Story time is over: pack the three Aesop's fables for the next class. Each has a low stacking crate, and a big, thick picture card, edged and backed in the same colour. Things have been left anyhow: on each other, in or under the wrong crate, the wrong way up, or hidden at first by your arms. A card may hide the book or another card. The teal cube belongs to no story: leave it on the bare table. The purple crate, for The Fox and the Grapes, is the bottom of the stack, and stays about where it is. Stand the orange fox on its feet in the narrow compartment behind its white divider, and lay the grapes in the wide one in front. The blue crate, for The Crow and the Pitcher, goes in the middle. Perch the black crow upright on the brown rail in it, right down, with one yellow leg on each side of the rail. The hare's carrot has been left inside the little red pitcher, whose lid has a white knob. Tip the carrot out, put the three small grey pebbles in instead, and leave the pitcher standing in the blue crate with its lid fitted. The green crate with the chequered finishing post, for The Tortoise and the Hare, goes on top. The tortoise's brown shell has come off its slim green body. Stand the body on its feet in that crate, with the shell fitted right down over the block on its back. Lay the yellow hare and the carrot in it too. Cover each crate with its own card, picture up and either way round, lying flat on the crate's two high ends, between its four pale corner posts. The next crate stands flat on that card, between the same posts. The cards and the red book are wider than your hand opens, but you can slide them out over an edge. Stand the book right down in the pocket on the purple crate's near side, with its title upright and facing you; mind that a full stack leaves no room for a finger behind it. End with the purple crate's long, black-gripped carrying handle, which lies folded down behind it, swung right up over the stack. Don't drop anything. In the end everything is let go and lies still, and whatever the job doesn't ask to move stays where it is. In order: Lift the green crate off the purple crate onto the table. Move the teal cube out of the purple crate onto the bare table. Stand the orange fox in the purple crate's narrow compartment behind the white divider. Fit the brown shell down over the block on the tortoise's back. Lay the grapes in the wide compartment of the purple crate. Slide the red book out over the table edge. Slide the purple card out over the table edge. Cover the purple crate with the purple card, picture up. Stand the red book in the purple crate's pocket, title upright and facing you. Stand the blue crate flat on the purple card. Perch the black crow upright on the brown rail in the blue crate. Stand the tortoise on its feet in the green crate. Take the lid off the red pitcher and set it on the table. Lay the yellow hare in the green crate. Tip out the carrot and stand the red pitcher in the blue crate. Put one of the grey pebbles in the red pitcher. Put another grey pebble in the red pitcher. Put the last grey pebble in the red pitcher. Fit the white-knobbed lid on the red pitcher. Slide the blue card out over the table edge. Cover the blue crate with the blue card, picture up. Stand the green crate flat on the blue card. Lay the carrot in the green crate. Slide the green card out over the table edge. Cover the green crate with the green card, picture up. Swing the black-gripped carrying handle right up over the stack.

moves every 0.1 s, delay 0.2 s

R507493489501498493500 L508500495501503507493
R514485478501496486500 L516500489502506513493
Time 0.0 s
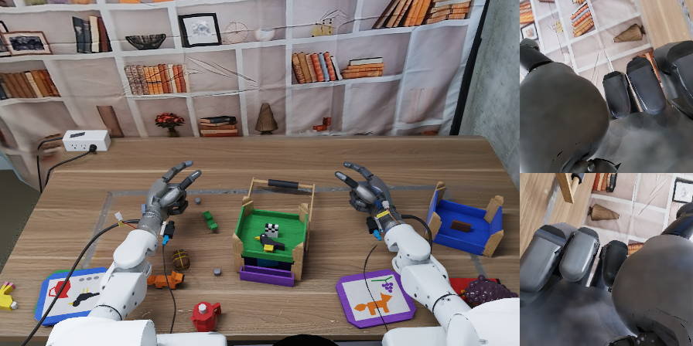C544 R548710459409494540467452419095e594685317 L454701454591486540471548583095e418684312

R514486482501497488500 L512500490502504510500
R512486480501497488500 L513502490502504510494
R513486475501496485500 L517503487502506514493
R513488481501497488500 L513500490502505510500
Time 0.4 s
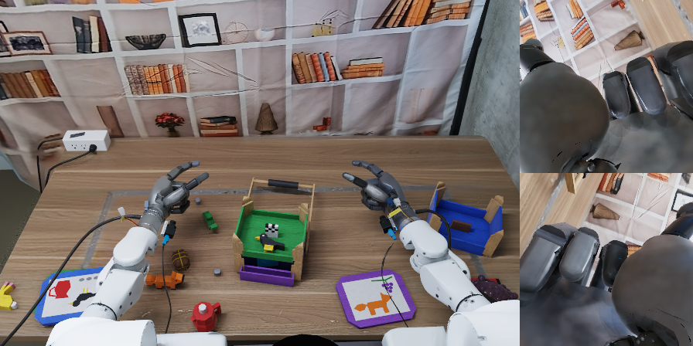C544 R554704451407512535463461416095e605680311 L460701450594502533469539587083e414682311

R512487480501497488500 L513500490502505511494
R514486475501496485500 L518502487502506514493
R513487481501497488500 L513500490502505510500
R511487481501497488500 L514500489502505510494
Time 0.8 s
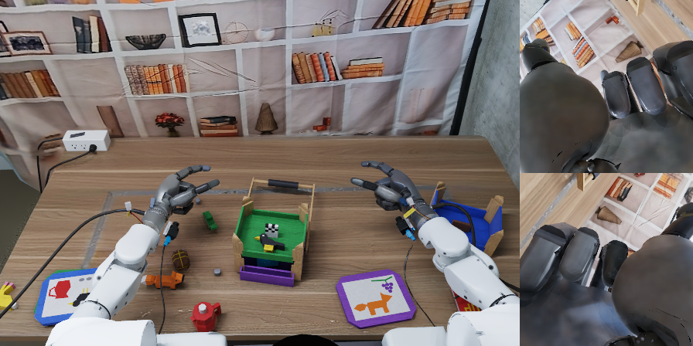C544 R560699444409526532461469413095e614673305 L466701447595516527469533589075e410680310

R513486475501496485500 L517502487502506514494
R512487481501497488500 L514499490502505511500
R512488480501496488500 L514499490502505511493
R515488475500496484500 L517499489503506514493
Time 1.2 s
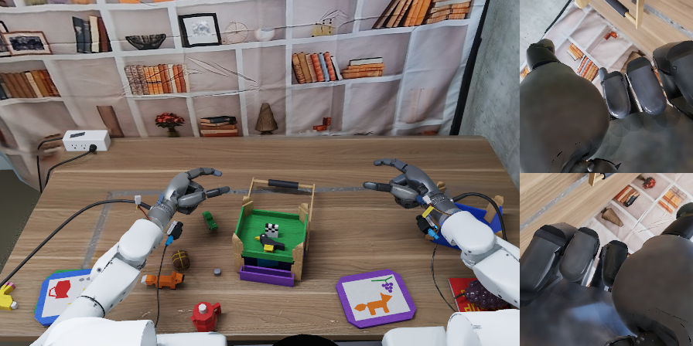C544 R566693436414542529460479411095e625660298 L472702443593532520471525592066e406677310

R511489481500497488500 L514497491502505510500
R510488480501496488500 L514497491502505510493
R515488474501496485500e505482474 L517500489503506514493
R512488481501497488500e501492478 L515497491503505510500
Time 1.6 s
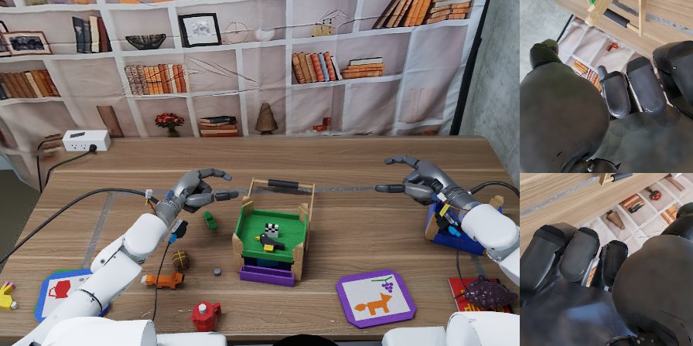C544 R571687428423558525462489408095e630650292 L478702439587548514474518595055e403674310

R513487480500498489500 L515497490502505510494
R515484476501496485500 L517500488502506514493
R512486482501497489500 L515497490502505510500
R506494492500500496500 L516496490503506511493
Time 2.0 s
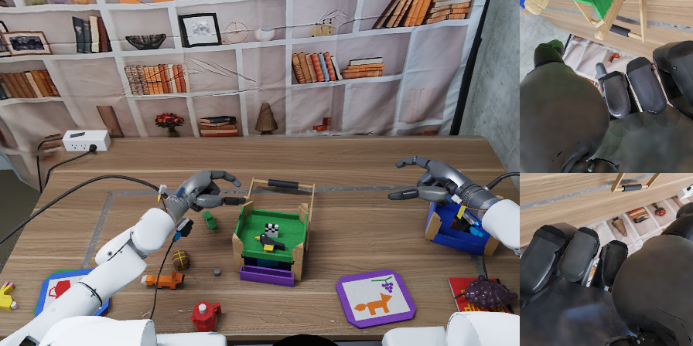C544 R576682420432570523465496407095e631646286 L483702435579560510478512597047e401672312

R501500497 L519500487503507516493
L524497485503508517493
L525495485504508516495
L523496486504508516500
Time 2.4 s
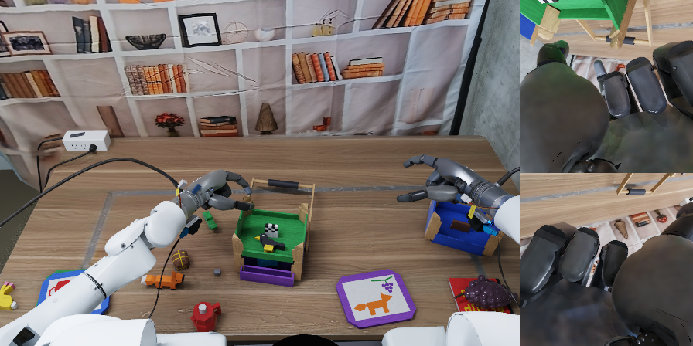C544 R577681418435572523465498406095e631644282 L491703430564577506486504599036e399668316

L522498486503508516500
L515497491502505510500
Re498505499 L514497493502505508500
Re498505499 L512501493502505510500
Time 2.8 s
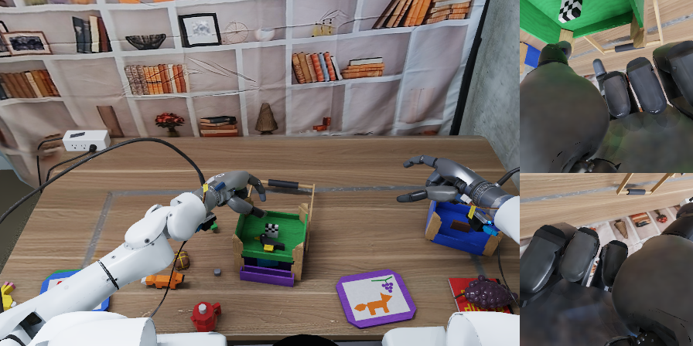C544 R577681418435572523465498407095e631644282 L498702426549587504494500600035e400666321

L514500492502505509500
L511499495501503506500
L507502497501503505500
L504504498501503506500
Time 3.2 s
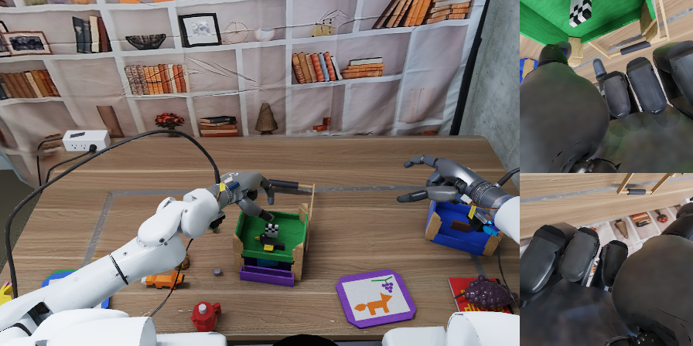C544 R578681418435572523464498407095e631645282 L501703424538592503499497600035e401665325

L504506498501503506500
L504506498501503506500
L503507498501503507500
L502505499501502505500
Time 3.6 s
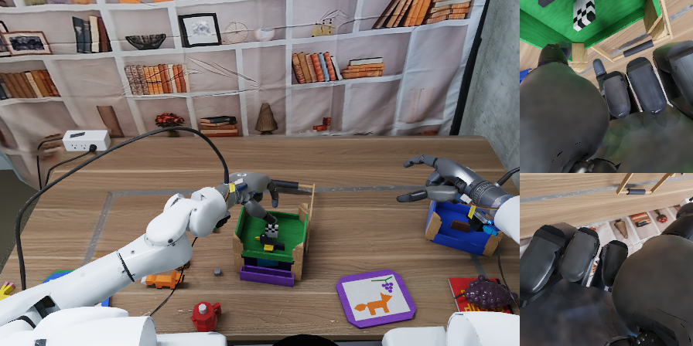C544 R577681418435572523465498407095e631645282 L503706423529596503504496600035e402665328

L502502500
hold
hold
hold
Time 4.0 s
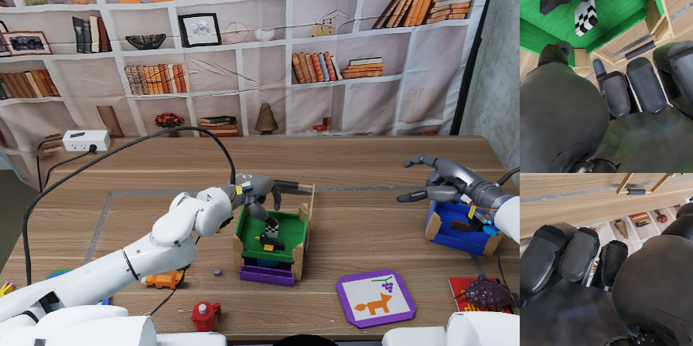C544 R577681418435572523465498407095e631645282 L503706423526596503506495600035e403664329

hold
L499503501
L499506501
L499507501
L500509500
L500509500
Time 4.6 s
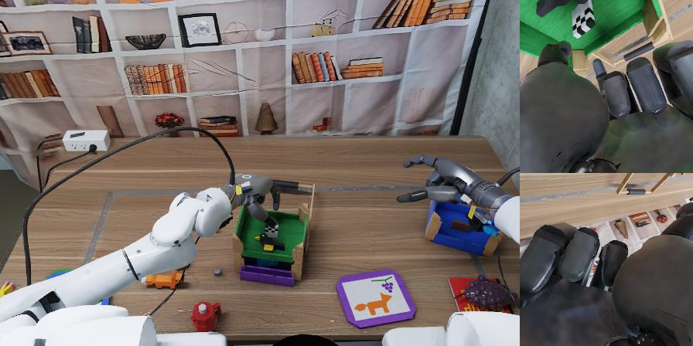C544 R577681418435572523465498407095e631645282 L503708423526596503505495600035e403665329

L500508499
L500508499
L500509499
L500510499
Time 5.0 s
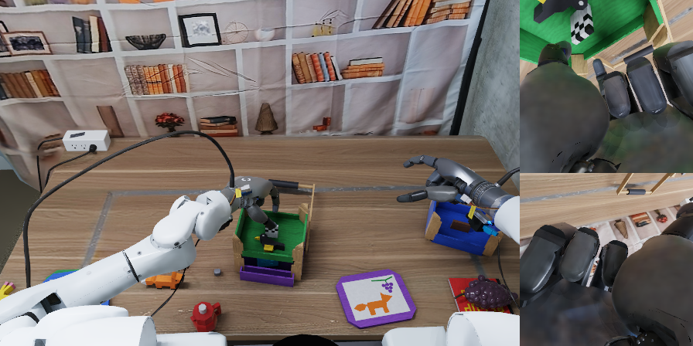C544 R577681418435572523465498407095e631645282 L502710424526596503505495600035e403665329

L500510499
L500509498
L501508498
L501508498
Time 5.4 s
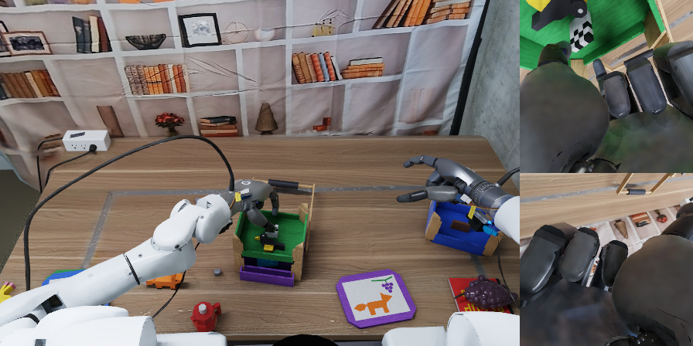C544 R577681418435572523465498407095e631645282 L502714424526596503505495600035e404666328

L501509498
L501510498
L501510498
L501509498
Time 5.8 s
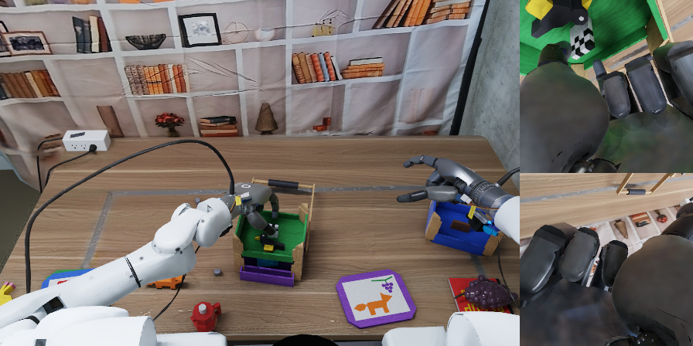C544 R577681418435572523465498407095e631645282 L502717424526596503505495600035e404667328

L500508499
L501505499500501500466
L501503498500501500466
hold
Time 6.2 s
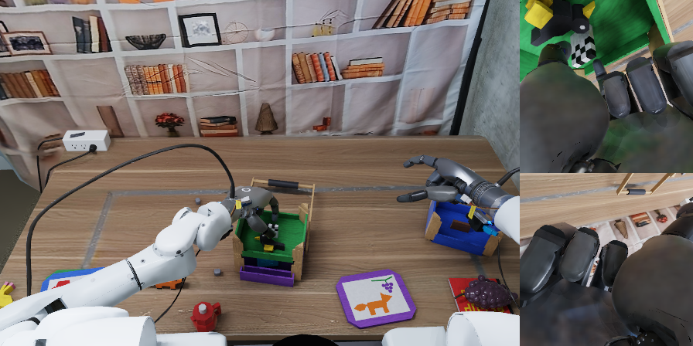C544 R577681418435572523465498407095e631645282 L502719424526597503506495600006e404667327

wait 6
L500487500
L500473500
L486470507501498500496
L473472513502496499496
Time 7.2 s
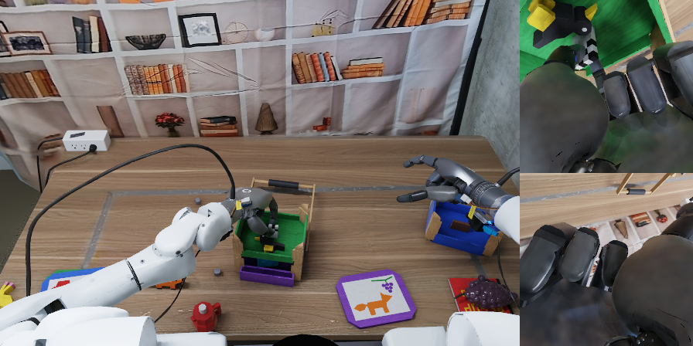C544 R577681418435572523465498407095e631645282 L502717422525597501507497600006e403666327

L468481514502495500496
L468489512502496500496
L467494511501497500496
L461497513501496501496
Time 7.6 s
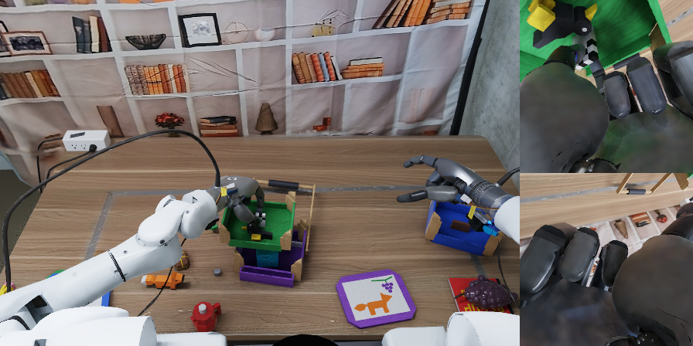C544 R577681418435572523465498407095e631645282 L491710426526596503502496600006e398661325

L473496511501497500496
L474497511501497500496
L469497511501497500496
L460498514501496501496
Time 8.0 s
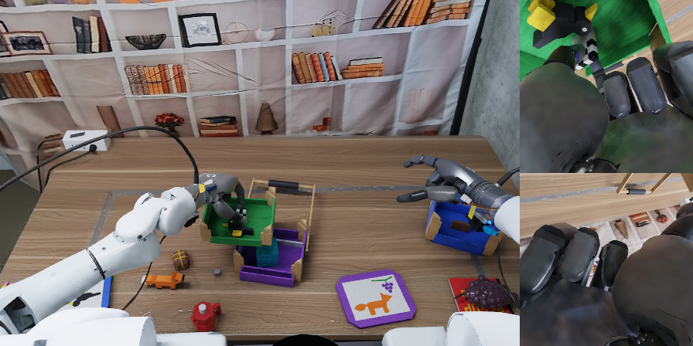C544 R577681418435572523465498407095e631645282 L482710428526596504499496600006e394658322

L473498511501497501496
L474498510501497500496
L469497510501497500496
L459498514501495501496
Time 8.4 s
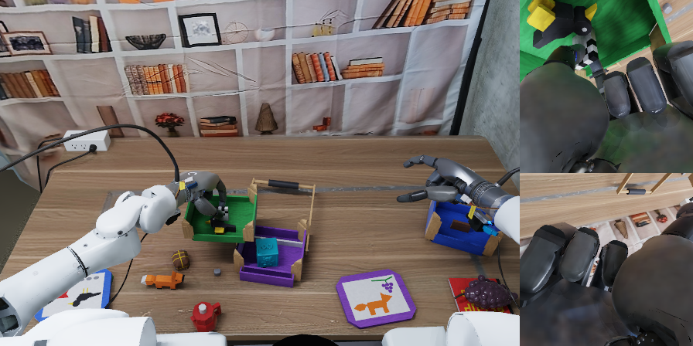C544 R577681418435572523465498407095e631645282 L469710431526596505495497600006e390654318

L473497511501497500496
L474497510501498500496
L469497511501497500496
L459497514501495501496
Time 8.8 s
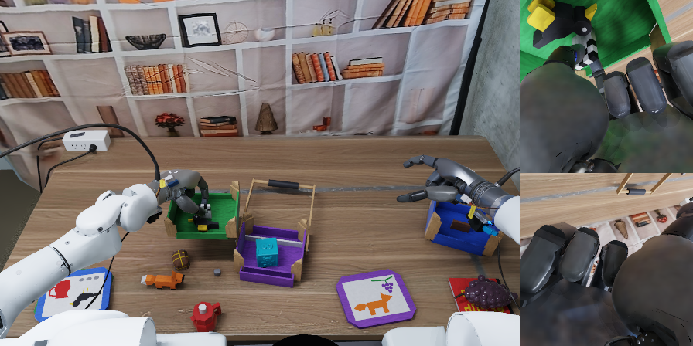C544 R577681418435572523465498407095e631645282 L457711434526596505492497600006e388651316

L473497510501497501496
L474497510501497501496
L469497511501497500496
L460497514502496500496e498499495
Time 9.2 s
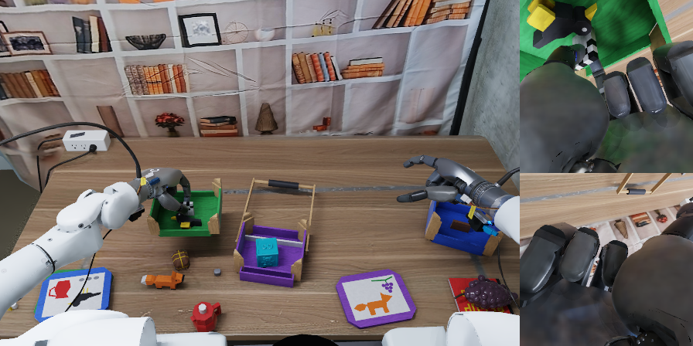C544 R577681418435572523465498407095e631645282 L446711436525597506488497599006e387649315

L472497511501497500496e500503496
L474498509501497500496
L471498510501497500496
L461497513501496500496
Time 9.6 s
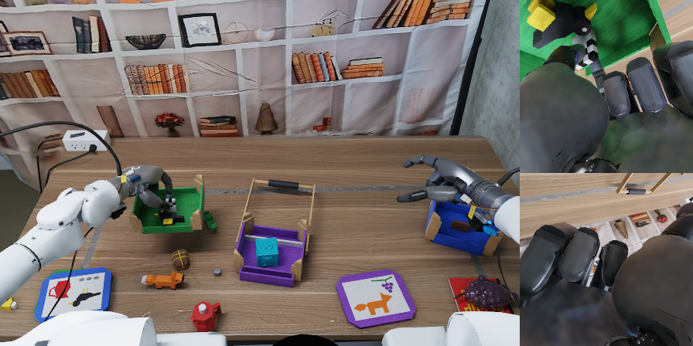C544 R577681418435572523465498407095e631645282 L436711439525597508485496599006e386648314

L473495510501497500496
L473494512501497500496
L469494513501497500496e503504503
L461496515501496501496e503505504
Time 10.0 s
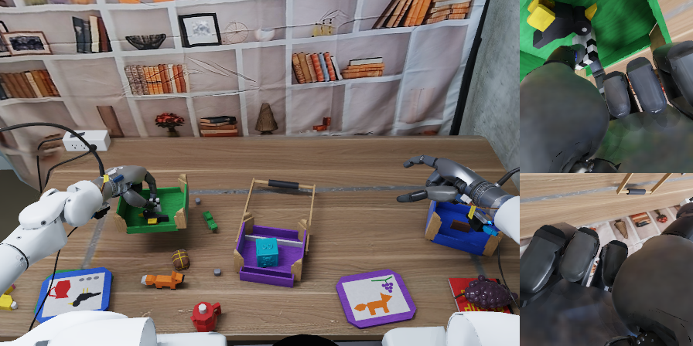C544 R577681418435572523465498407095e631645282 L425712441525597508482497598006e386648314

L475496510502497500496
L476501509501497500496
L472504511501496499496
L463507514501495500496
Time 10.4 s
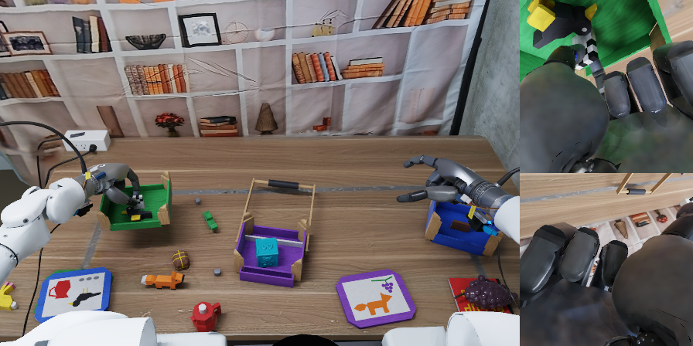C544 R577681418435572523465498407095e631645282 L413713444524597509478496598006e387649316

L477502510501497500496
L487510508501497500496
L491521507501497499496
L490528505500496499496
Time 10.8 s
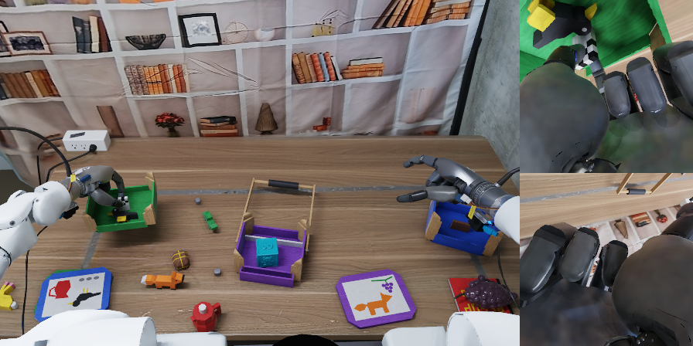C544 R577681418435572523465498407095e631645282 L403717447523597511474495596006e389651318

L492519504501497500496
L497512504
L500511504501498500496
L501512503
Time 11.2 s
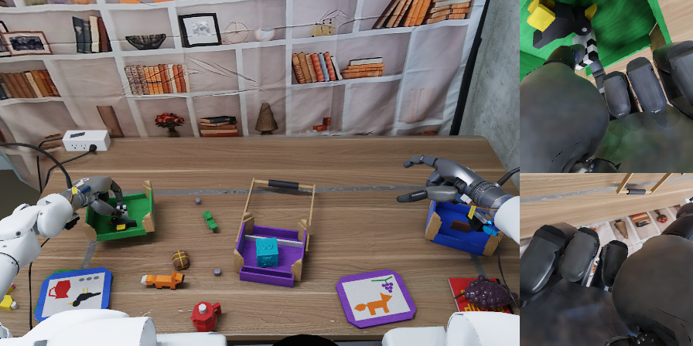C544 R577681418435572523465498407095e631645282 L400728447523597512470496595006e392655320

L500509503
L499508502
L500504504
L500503504501499499496
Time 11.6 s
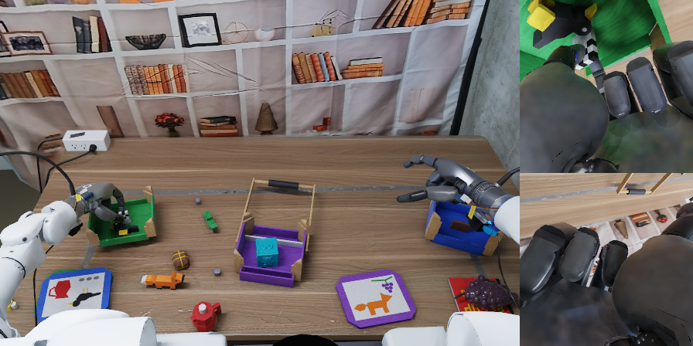C544 R577681418435572523465498407095e631645282 L400733447522597511469496595006e393657321

L500503504
L500503503
L501501504
L500498504
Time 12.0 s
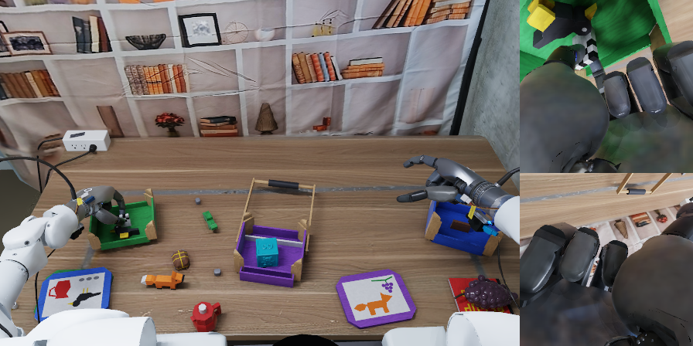C544 R577681418435572523465498407095e631645282 L400735447523597512468496595006e394658322

L500496504
L500495504
L500495504
L500495504
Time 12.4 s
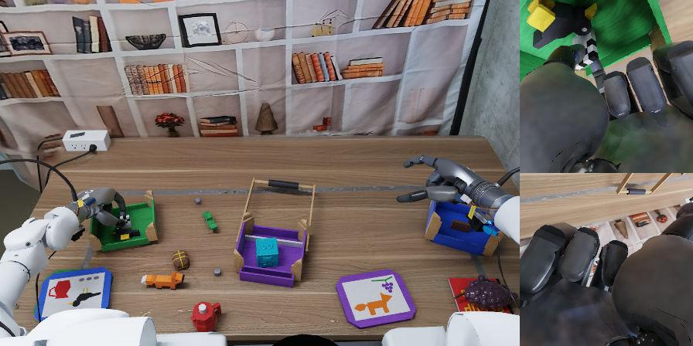C544 R577681418435572523465498407095e631645282 L400736447523597512468496595006e395659323

L500496503
L500498502
L500498502
hold
hold
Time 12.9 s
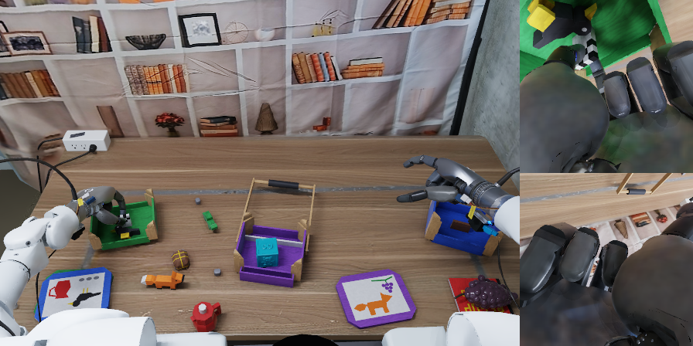C544 R577681418435572523465498407095e631645282 L400735448523597512468496595006e395658323

hold
hold
L500503500
L500506500
L500508499
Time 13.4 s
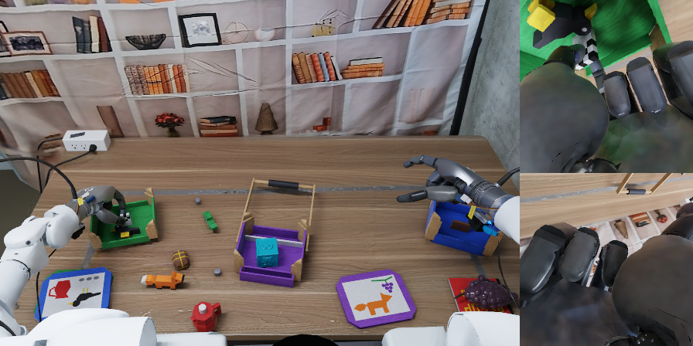C544 R577681418435572523465498407095e631645282 L400735448523596513468495595006e395659323

L501509499
L502507499
L502505499
L501504499
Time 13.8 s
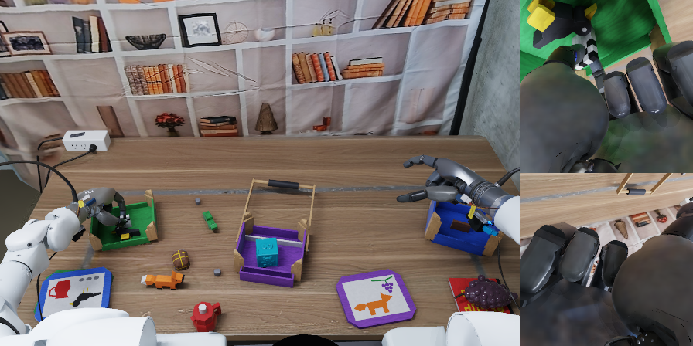C544 R577681418435572523465498407095e631645282 L400738448523596513468495595006e396659324

L501505499
L502504499
L502503499
L501503498
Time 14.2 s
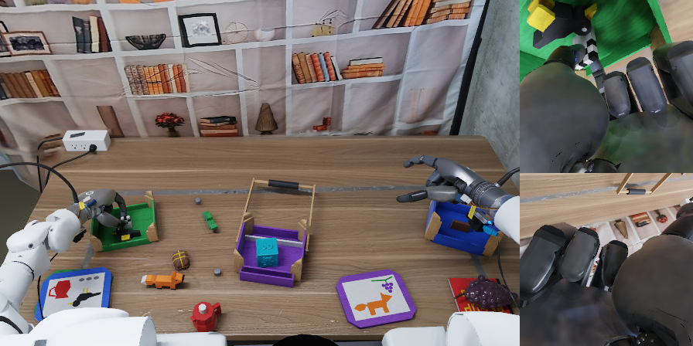C544 R577681418435572523465498407095e631645282 L400738449523596513468495594006e396660325

L501502498
L502502498
L501503498
L501503498
L501502498
L501502498
L501502499
L500502499
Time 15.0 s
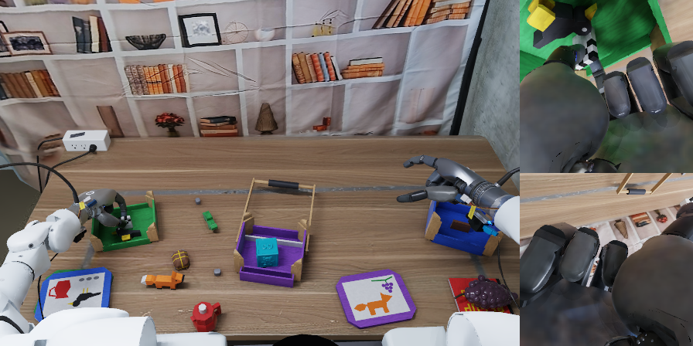C544 R577681418435572523465498407095e631645282 L400738449523596513468495595006e397660325

L500502499
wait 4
L500500500
hold
hold
hold
L500500500500500500514
L500500500500500500514
L500500500500500500510
L499498501
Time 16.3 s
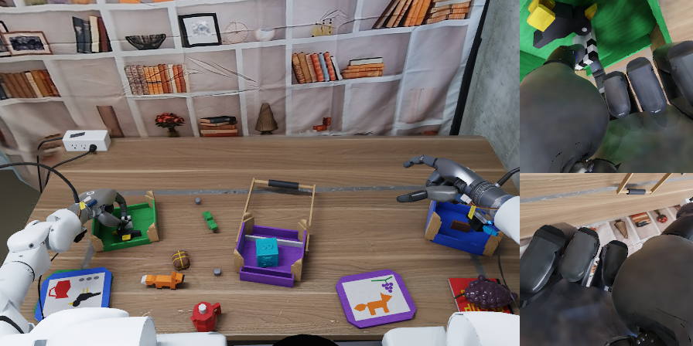C544 R577681418435572523465498407095e631645282 L401739448523597512468496595014e397660325

L499498502
L499498501
L500498501
L500498501
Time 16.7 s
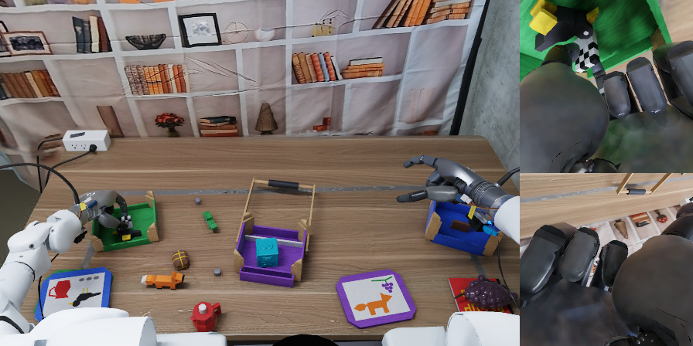C544 R577681418435572523465498407095e631645282 L400739448523597512468496595015e397660325

hold
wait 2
R490505501503493496500 L500493500
R480511501506487491500 L500486500
R479514502507487490500 L499474500498503502500
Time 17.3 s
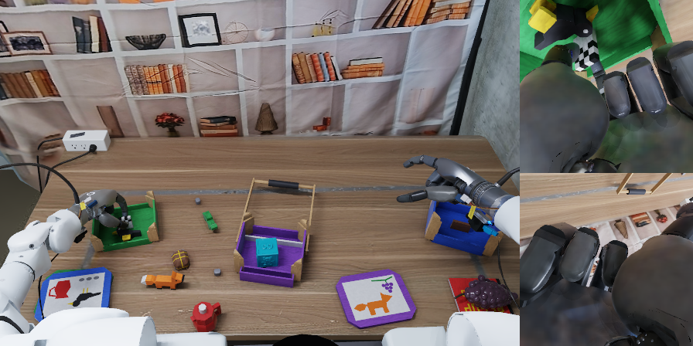C544 R576681418436573522468500405095e631645283 L401738448523596513468495595015e396659325

R481513502506488491500 L499467499495506504500
R486510502504491494500e499507513 L498468502497505504500
R488508502504492494500e497512511 L496465500497505504500
R485508503505491494500 L493466492494507506500
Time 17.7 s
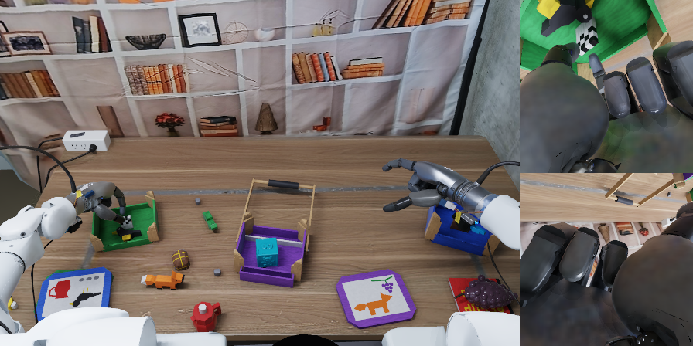C544 R567687418442580518487513402095e632643291 L400727447520598505474500597015e392653323

R484507503505490494500 L491462494495508506500
R485508502505490493495e497510515 L490461494495508505500
R485509502506490492495e495517513 L489462491495508506500
R484507504506491494500 L486464491495507506500
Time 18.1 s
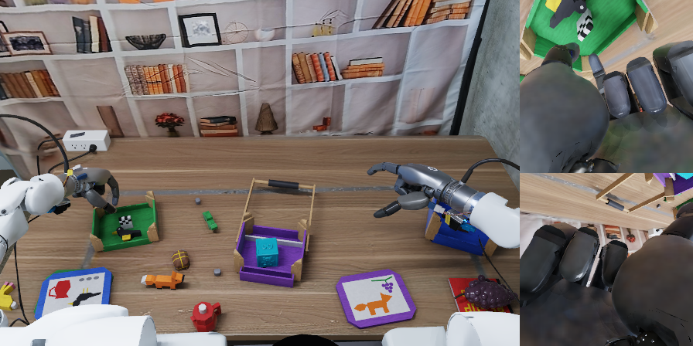C544 R562690418447583516501520402093e631646296 L398716443513599495484507598015e389647324

R485506504505491494500 L487465490495507506500
R485508503505490493500 L488464489494507506500
R485507503505490493500e493517515 L487465490495507505500
R482508503506489492500e490521517 L492477497498504503500
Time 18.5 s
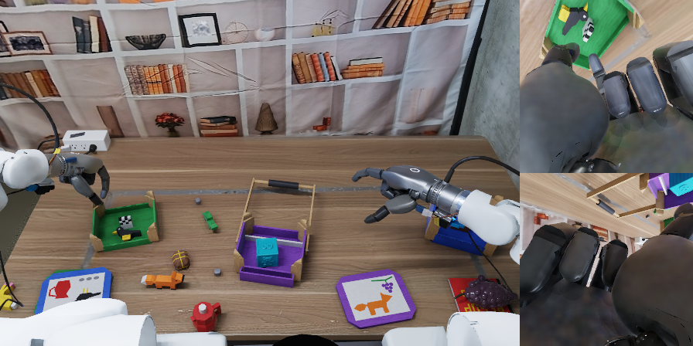C544 R554694419454587516519527406091e629651303 L393702436503599483495517598015e388640327

R478508505508487491500 L496490502
R476509505508486490500
R476510505508485490500
R475510504508485490500
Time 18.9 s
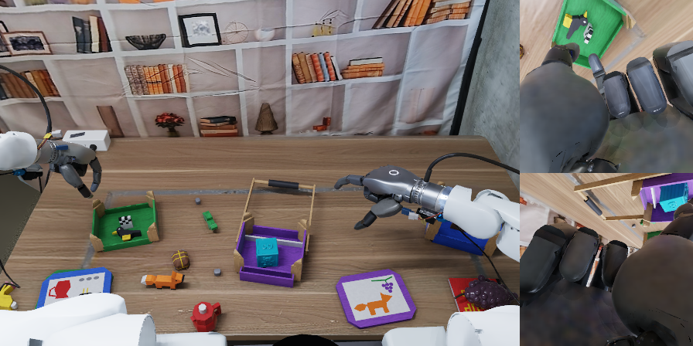C544 R547698419462591517537532413091e626655310 L391698436501598483496517598015e387637328

R476510505508486491500
R475509504507486491495
R475509504507485490495
R475509504508485490500
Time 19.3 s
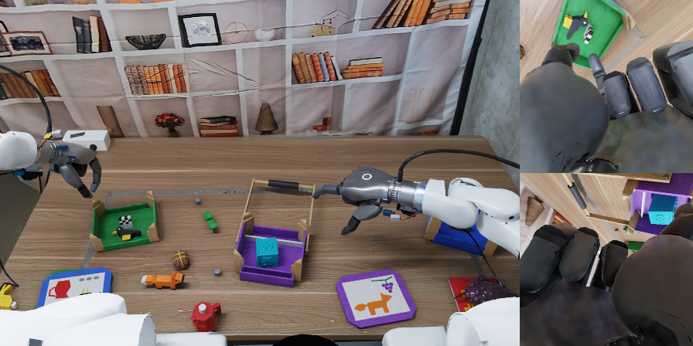C544 R537703419471594520559534427088e621659321 L391698436501598482496518598015e387637328

R475510505508485490500
R475510504508485490500
R475509504508485490500 Le502505500
R475509503508486491500 Le502506500
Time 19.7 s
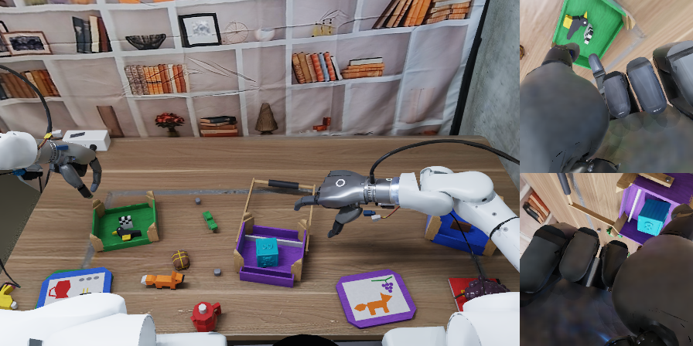C544 R527709420481595526578531446086e614661332 L391698436501598482496518598015e388637328

R474509503507486491500
R474510502507485490500
R474510503508485490500
R475510503508485490500
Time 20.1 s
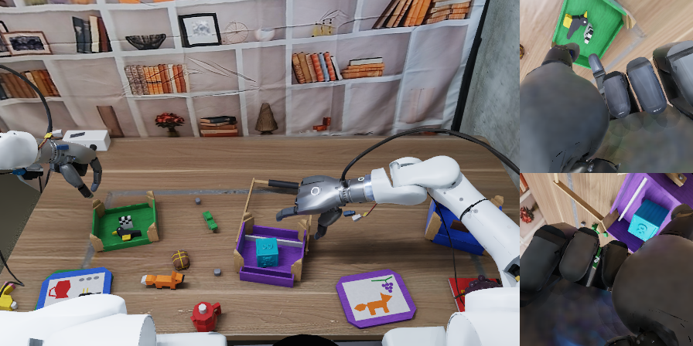C544 R518714421488593534591524467086e607661342 L391698436501598482497518598015e388638328

R475510501507485490500
R484505501504491494500
R486504501504492495500e493488515
R487508502505491493500e492486516
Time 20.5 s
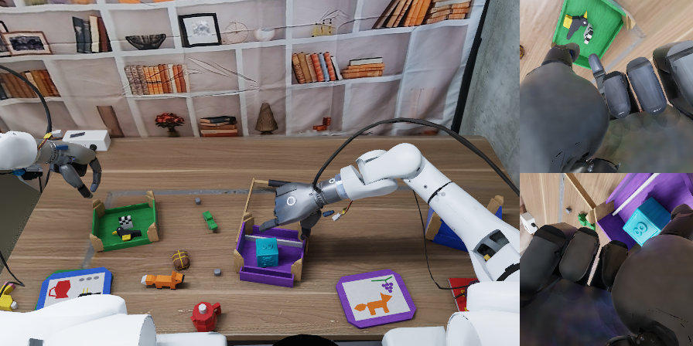C544 R508718421492591542598514487086e598658351 L391698436501598482496518598015e388639328

R486508500504491493500
R491504500502495496500
R493504500502496497500
R494505501502495497500
